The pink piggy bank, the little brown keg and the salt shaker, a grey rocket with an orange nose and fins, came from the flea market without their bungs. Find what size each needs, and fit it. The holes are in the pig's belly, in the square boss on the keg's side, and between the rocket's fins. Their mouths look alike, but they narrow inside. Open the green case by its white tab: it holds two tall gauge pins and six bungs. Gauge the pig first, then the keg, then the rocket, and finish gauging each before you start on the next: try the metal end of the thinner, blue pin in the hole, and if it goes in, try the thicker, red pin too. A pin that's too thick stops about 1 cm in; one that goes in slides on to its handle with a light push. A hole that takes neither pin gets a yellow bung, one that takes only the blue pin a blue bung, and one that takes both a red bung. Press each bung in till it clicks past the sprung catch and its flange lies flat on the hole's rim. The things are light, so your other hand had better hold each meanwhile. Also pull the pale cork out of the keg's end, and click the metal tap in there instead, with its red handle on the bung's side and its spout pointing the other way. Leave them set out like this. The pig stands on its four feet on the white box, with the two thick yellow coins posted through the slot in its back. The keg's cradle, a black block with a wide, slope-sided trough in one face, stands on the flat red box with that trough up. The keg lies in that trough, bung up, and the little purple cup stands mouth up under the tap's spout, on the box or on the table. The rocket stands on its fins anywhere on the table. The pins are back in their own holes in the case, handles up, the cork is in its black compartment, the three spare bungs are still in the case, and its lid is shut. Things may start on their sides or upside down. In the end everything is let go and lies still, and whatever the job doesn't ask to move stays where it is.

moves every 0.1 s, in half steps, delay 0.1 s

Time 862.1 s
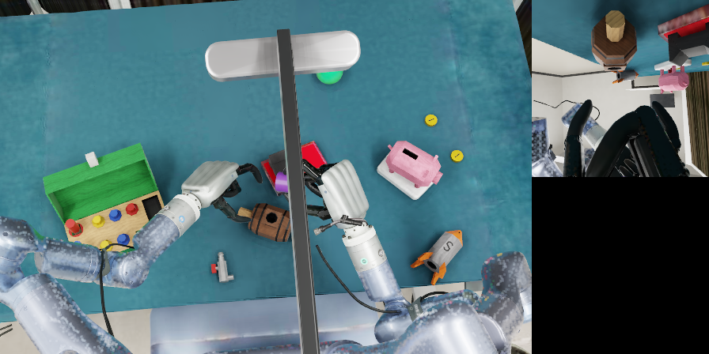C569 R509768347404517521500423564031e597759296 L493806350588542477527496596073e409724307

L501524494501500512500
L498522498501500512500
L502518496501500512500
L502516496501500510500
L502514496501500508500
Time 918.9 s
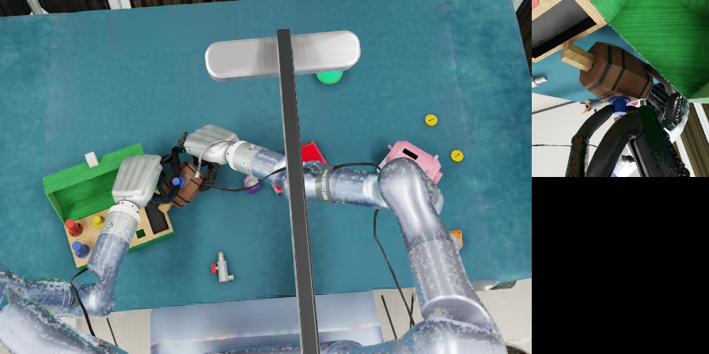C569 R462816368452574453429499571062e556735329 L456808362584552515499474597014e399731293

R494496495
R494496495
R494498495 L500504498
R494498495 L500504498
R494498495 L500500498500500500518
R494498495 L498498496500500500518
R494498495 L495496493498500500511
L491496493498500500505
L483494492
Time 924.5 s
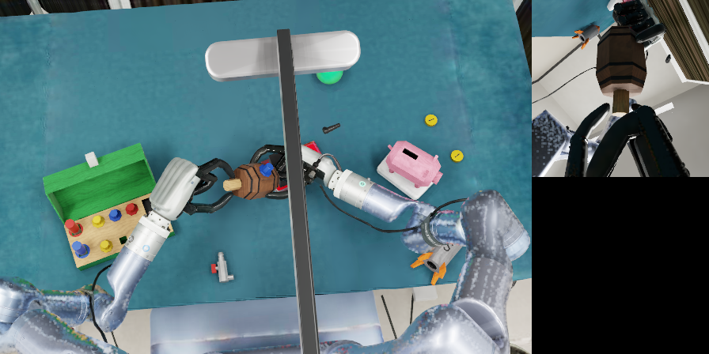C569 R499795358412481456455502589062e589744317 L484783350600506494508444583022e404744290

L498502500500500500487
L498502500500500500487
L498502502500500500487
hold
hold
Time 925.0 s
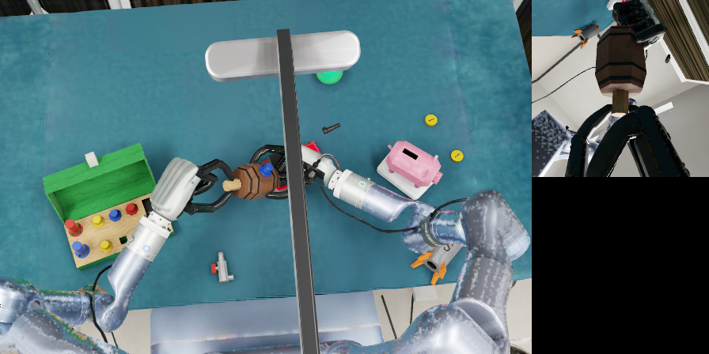C569 R499795358412481456455502589062e589744317 L485783350600505494508444583017e404744290

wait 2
L496498500
L492494497
L486490495
L485488494
R502504502 L481484492
L483484490
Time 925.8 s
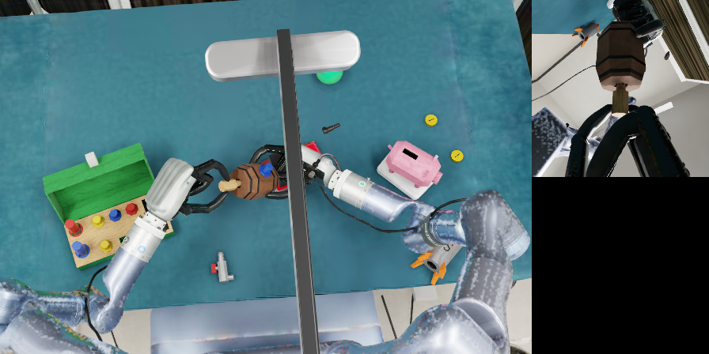C569 R499795358412481456455501589062e589744317 L482781350600505494508444583017e402742289

L481482490
L481482488
L479478486
L478476484
L475486485505500515490
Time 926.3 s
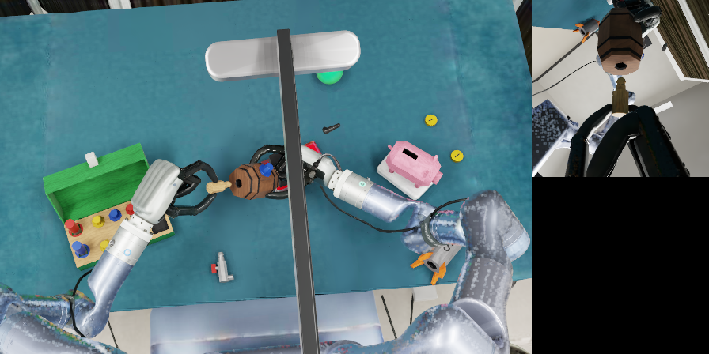C569 R499795358412481456455502589062e589744317 L477777347600505495508444583017e398737287

L473500487511498529490
L463514488513500533490
L451528489510500535490
L448542497511500533490
L451548503509500529490
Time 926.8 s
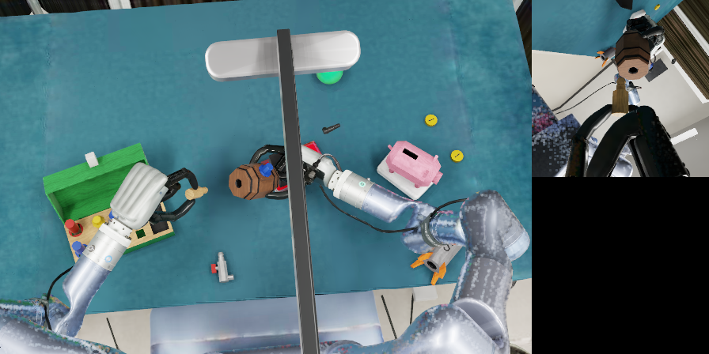C569 R499795358412481456455502589062e589744317 L467780345595532498522440577017e394729285

L465538504506500523490
L471540507506500521490
L467552511507500525490
L471550509506500523490
L473552507506502523490
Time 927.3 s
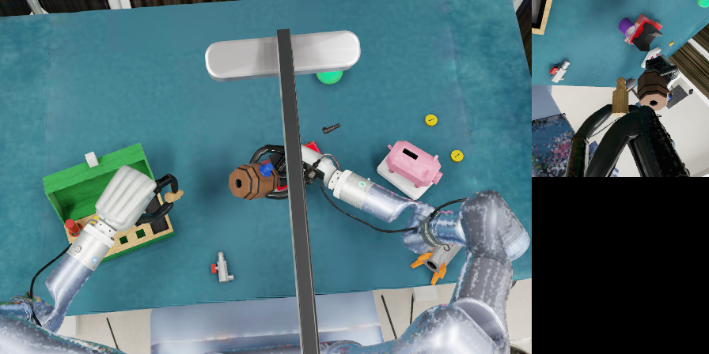C569 R499795358412481456455502589062e589744317 L456792348585553502535442574017e394730284

L471558509507502527490
L479546506506500521490
L484542502506500523490
L482546500507500527490
L486536499504500519490
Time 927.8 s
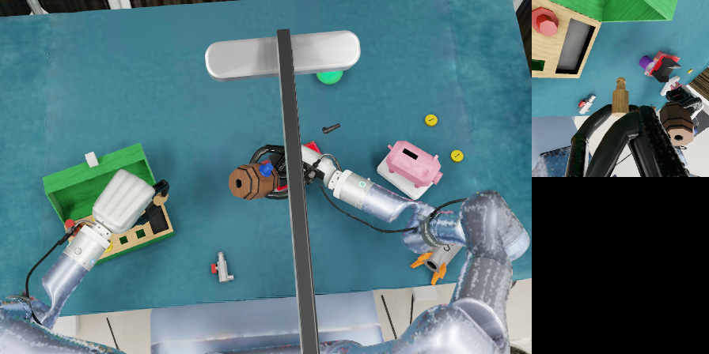C569 R499795358412481456455502589062e589744317 L449805350570571507548446570017e395734284

L490530497504500519490
L490528495506500523490
L493526493504500519490
L496516496501500510490
L498514496503500512490
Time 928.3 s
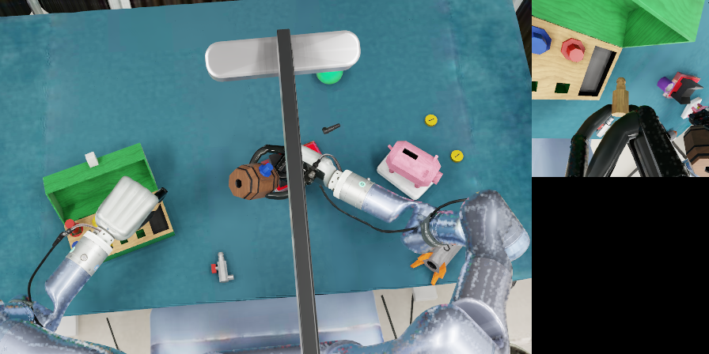C569 R499795358412481456455502589062e589744317 L445812350556582511557453567017e396735283

L496514496504500517490
L496512496503500514490
L496512498503500514490
L498506498501500508490
L498506496504500517490
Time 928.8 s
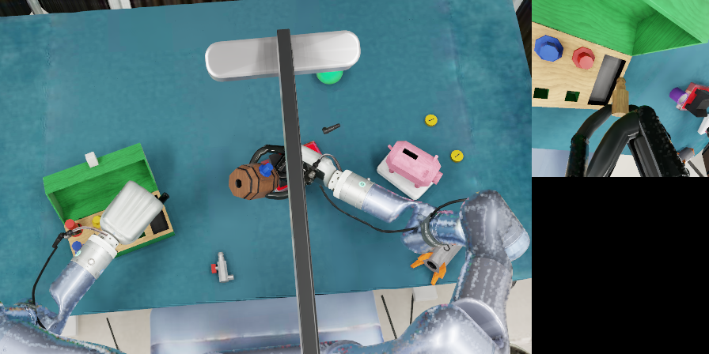C569 R499795358412481456455502589062e589744317 L444815350544589514563458566017e395735283

L496508498509500531490
L500506496504500517490
hold
hold
L506498499
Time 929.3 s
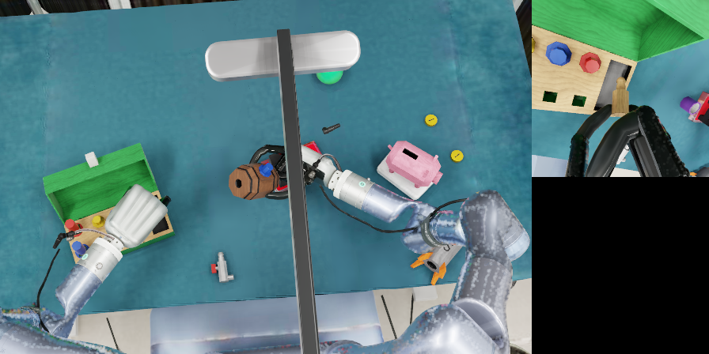C569 R499795358412481456455502589062e589744317 L443816349532593518568465565017e395735282

L506498499
hold
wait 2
R510502497497496488490 L500512500
R519506494497492474490 L500522500498500500490
R530512501497492468490 L500522500
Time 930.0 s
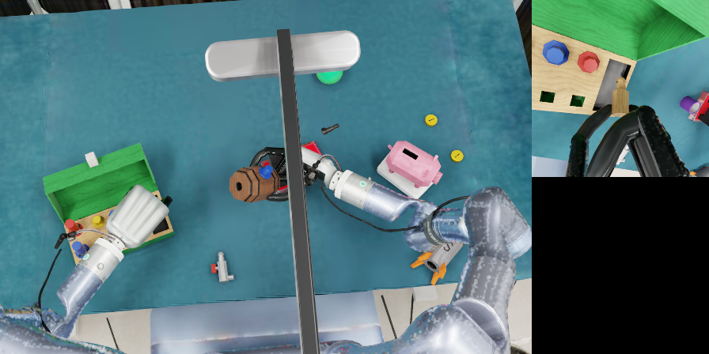C569 R500796357412486454453505588062e590741318 L444818349532593517568464564017e395736282

R536520504495494467490 L500520500
R535530510495494467490 L502516498
R531532515495492467490 L502512498
R523530512497492468490 L500508500
R521530512498492466490 L498506500
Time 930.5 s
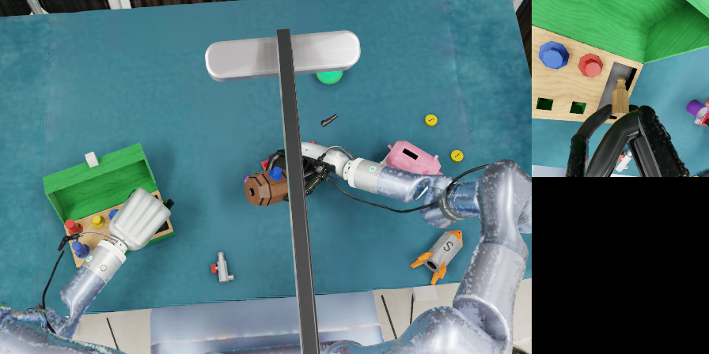C569 R507802358415509448451523584062e591725324 L444822349532593517568465565017e397739282

R513520507495492467490 L500502498500500500521
R510512505498492466490 L500500498500500500521
R504504502500494480490 L498496498500500500511
R502500504 L496492498500500500505
R504502502 L490482497
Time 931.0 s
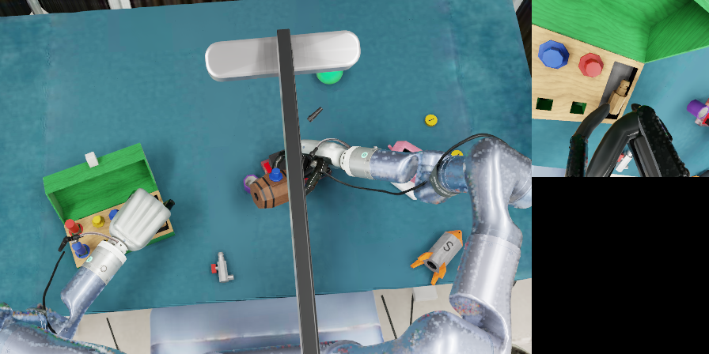C569 R510806359422526443453536581062e585714328 L444822349533593517568465565026e397739282

L488476497
L488474497
L488474497
L497486490507510511500
L508498481516518520500
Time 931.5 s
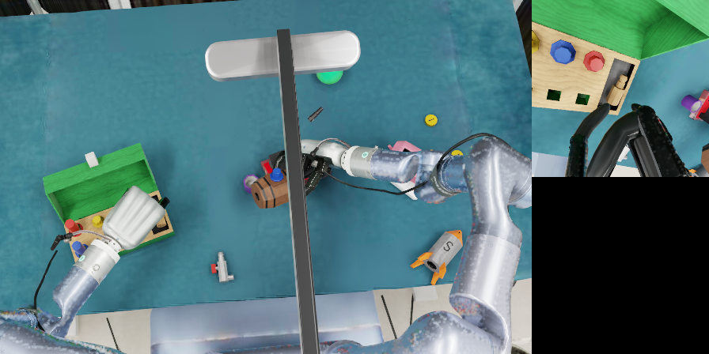C569 R510807359422527443453536581062e585714328 L442816348531593517569465563026e394735281

L528508465520522522500
L541512454520520520500
L550514449516518518520
L554514449516516516520
L545512458511512511511
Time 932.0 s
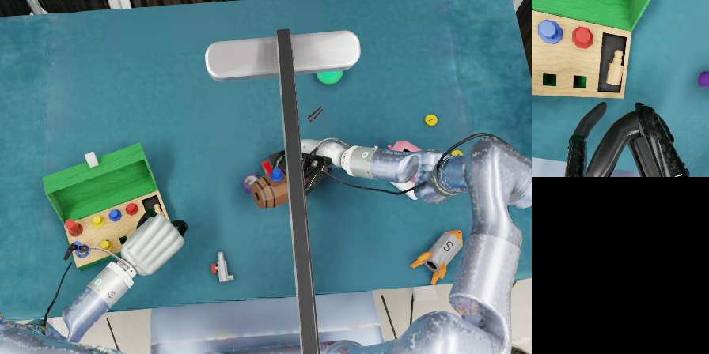C569 R510807359422527443453536581063e585714328 L450818339517594530585471544037e395739279

L546512461511512511505
L551510459514514516500
L553510459513512513500
L552508465512512515500
L551508469514514516500
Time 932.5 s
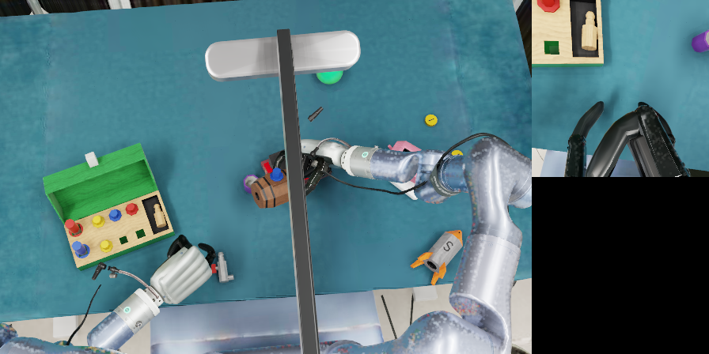C569 R510807359422527443453536581063e585714328 L462820329507591541593479530041e398746275

L545506473511512511500
L534508479511510513500
L530508481511508513500
L526508483509506511500
L522506486507506509500
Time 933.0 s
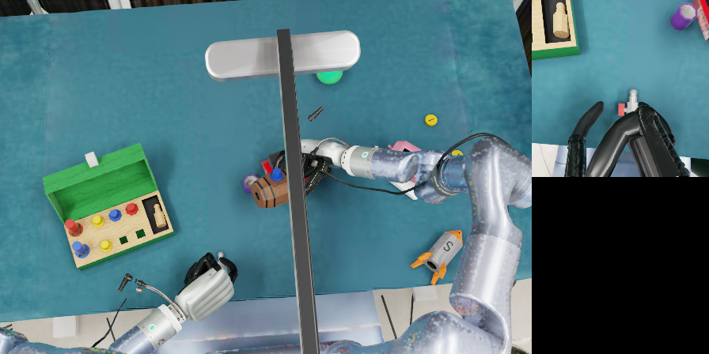C569 R510807359422527443453536581063e585714328 L472822324500586551597488519041e400750273

L513506491503504506500
L509508491505504507500
L509510493507504509500
L509510491507506511500
L509510491507506511500
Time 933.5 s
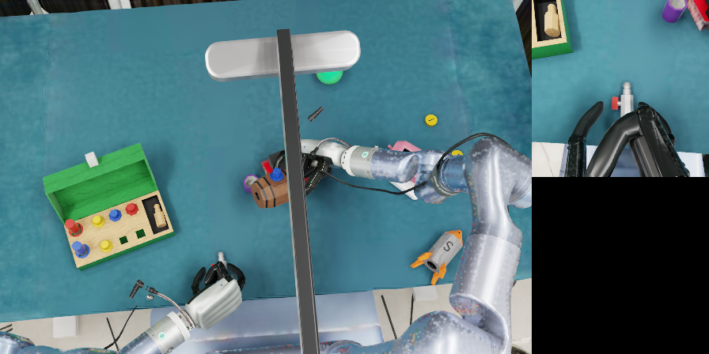C569 R510807359422527443453536581063e585714328 L475824322496582557599495515041e402753271

L507510493507504509500
L505506494504502504500
L502504498
hold
hold
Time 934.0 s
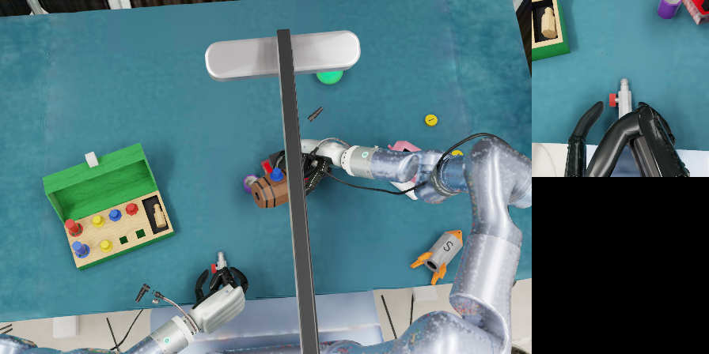C569 R510807359422527443453536581063e585714328 L476825321493580560599499512042e403754270

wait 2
L500510504
L499518508
L501512506
L501508506
L501510508
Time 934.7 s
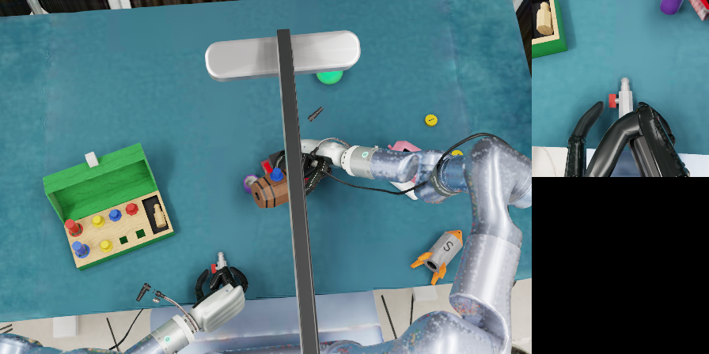C569 R510807359422527443453536581063e585714328 L476828321493580560599500512042e405756271

L499512508
L501508506
L501508506
L501510506
L499506506
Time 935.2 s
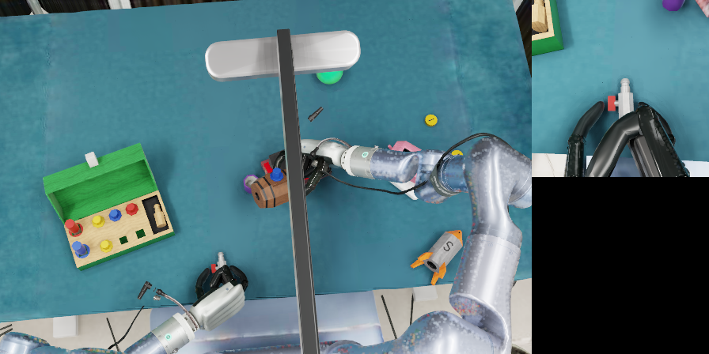C569 R510807359422527443453536581063e585714328 L476831323493580560599499512042e407757271

L502500502502500500460
L502498502500500500460
L500498502500500500475
L498498502500500500475
L498498502500500500475
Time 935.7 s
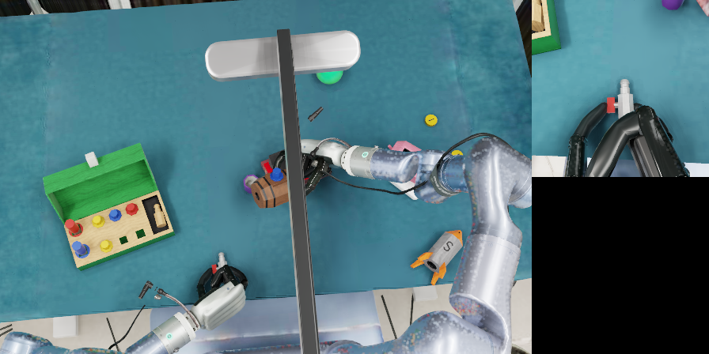C569 R510807359422527443453536581063e585714328 L476832323493580560599499512030e407758272

hold
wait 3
L500486500
L500472500
L493460505501512510490
L487456509502524522490
